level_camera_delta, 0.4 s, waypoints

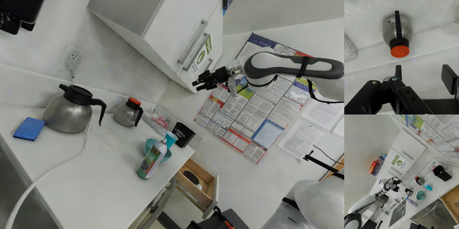R 97 -82 738, -52 77 37, -66 -8 -75, 56. Camera 381, 9 15 98, 85 -53 0

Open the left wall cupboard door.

R403409506522467518499
